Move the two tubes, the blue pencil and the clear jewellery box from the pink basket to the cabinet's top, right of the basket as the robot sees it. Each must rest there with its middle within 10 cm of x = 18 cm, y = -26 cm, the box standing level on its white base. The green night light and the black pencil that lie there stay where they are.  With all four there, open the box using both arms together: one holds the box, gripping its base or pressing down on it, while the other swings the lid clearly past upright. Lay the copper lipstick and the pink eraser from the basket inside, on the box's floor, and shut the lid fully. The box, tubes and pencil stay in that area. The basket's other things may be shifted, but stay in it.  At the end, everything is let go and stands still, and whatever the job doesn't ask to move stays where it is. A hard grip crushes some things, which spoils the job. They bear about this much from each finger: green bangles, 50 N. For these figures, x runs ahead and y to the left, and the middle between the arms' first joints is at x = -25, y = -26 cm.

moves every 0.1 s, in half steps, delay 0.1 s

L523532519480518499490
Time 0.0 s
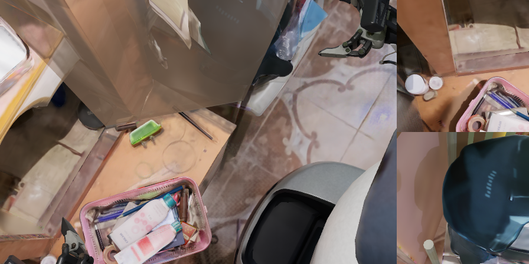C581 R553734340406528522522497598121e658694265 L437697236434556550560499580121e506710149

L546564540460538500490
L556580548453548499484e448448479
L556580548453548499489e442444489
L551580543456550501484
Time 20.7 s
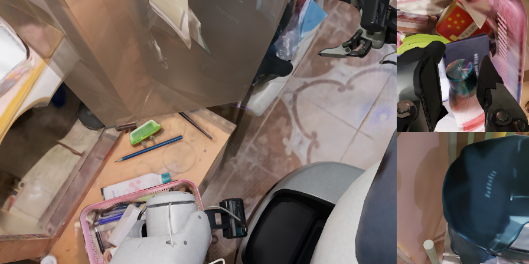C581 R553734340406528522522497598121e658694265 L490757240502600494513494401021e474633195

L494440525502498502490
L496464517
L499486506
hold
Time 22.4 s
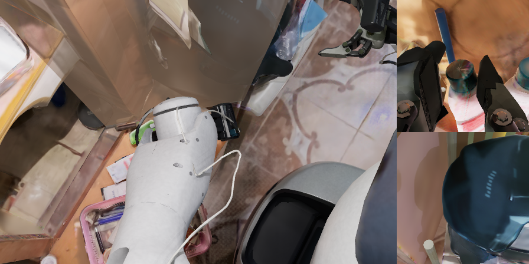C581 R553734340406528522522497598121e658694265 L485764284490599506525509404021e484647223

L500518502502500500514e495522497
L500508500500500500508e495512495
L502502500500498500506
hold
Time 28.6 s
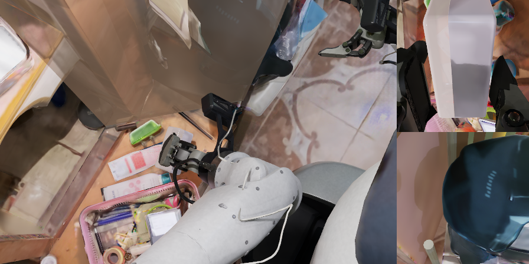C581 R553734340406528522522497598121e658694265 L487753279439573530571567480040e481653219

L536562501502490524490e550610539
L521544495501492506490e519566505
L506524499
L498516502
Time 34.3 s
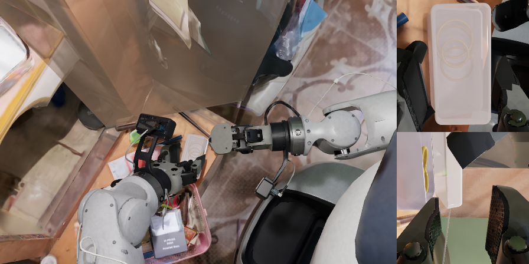C581 R502759285400504491496400499033e634719304 L496764280548573548588458476043e474681180

hold
hold
R488500500
R473500498
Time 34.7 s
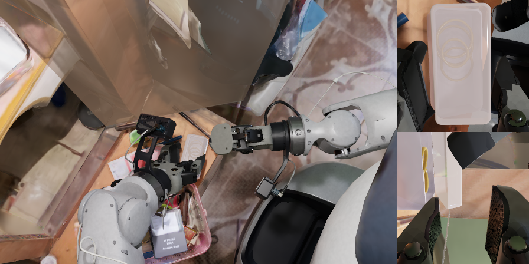C581 R502759285401504490496400499033e633719305 L496764280548573548588458477043e474681179

R473498498
R479498497e475504524
R490500498e482500527
R496500499
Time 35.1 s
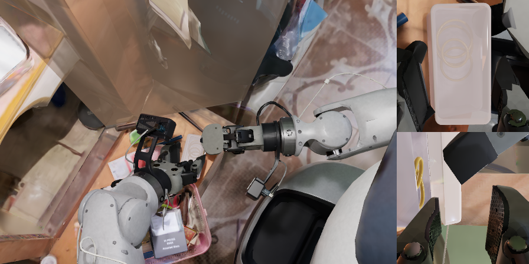C581 R498759285400504491496400500033e630720306 L496764280548573548588458477043e474681179

hold
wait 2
R500502500
R502506500
R502506500
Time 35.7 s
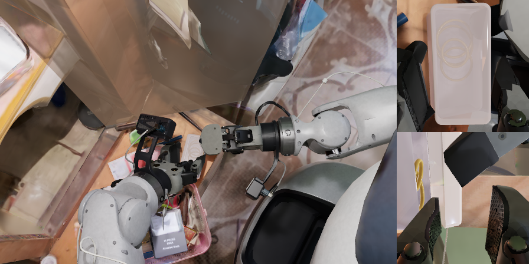C581 R498759285401504491497400499033e629720308 L496764280548573548588458477043e474681179

R502506500e494498513
R502504500e494498513
R504506499
R504508499
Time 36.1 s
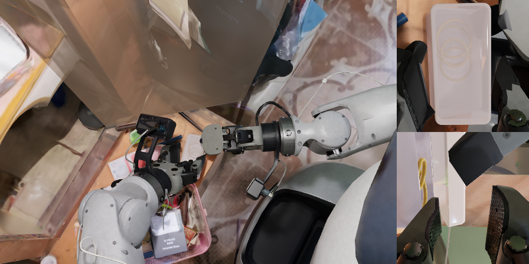C581 R498759285400503491497400499033e628720310 L496764280548573549588458477043e474681179

R504508499
R504508499
R504510499
R504510499
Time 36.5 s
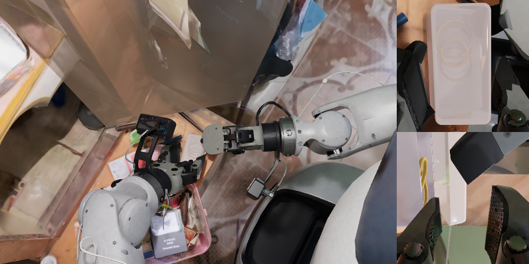C581 R498759285400503491498400499032e628720310 L496764280548573549588458477043e474681179

R504510499
R504512499
R504512499
R504512499
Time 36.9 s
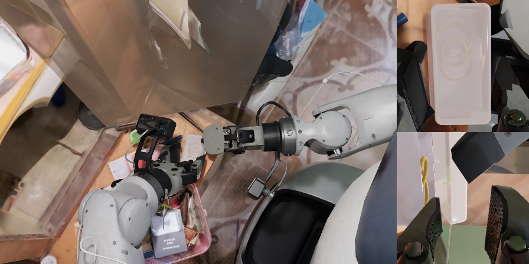C581 R498760285400502491498400499032e628720310 L496764280548573549588458477043e474681179

R504512499
R504512499
R504512499 L500500500500500500517
R504512499 L500500500500500500517
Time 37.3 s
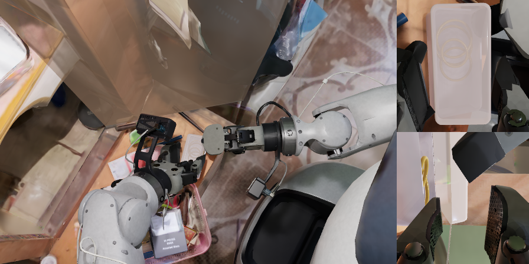C581 R499760285400502491498400499031e628720310 L496764280548573549588458477045e474681179

R504512499 L500500500500500500512
R504512499
R504512499
R504512499
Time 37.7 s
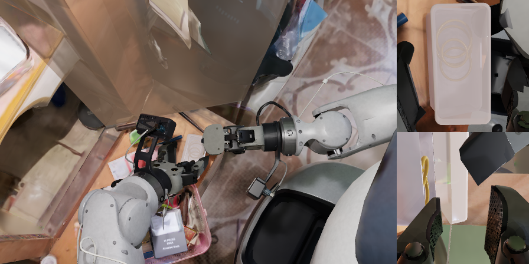C581 R499760285400502491498400499031e628720310 L496764280548573549588458477059e474681179

R504512499
R504512499 L499498494508500529500
R504512499 L497496490515500558500
R504512499 L512482486517506572500
R504512499 L518478487514506579500
R504514499 L525478488510504581500e502506502
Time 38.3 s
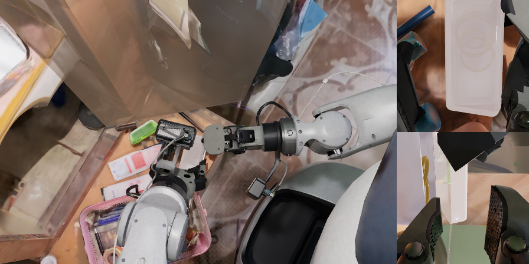C581 R499760285400502491498400499031e628720310 L493763278512582556597502476059e473678173

R504514499 L527482490508502582500e504518538
R504514499 L532488497512500579500
R504512499 L533492501514502579500
R504512499 L514500500511506545500
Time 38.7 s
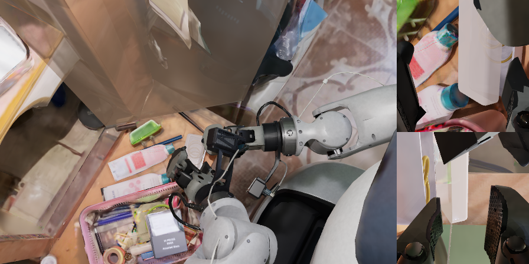C581 R499760285400502491498400499031e628720310 L493759277462568562578560482059e473680179

R504514499 L496506499505510509500e503512479
R504514499 L471500496e499508456
R504514499 L480500499
R504514499 L490490503
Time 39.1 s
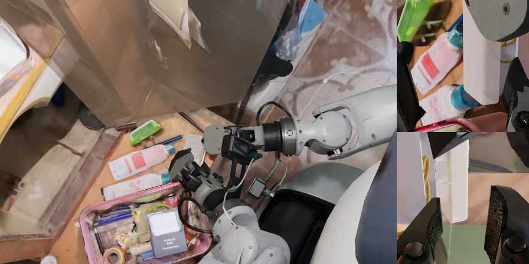C581 R499760285400502491498400499031e628720310 L493759277457561566570569481059e474682182

R504514499 L490484501
R504514499 L486478504499500496500
R504514499 L483476507499500492500
R504514499 L471476508498500484500
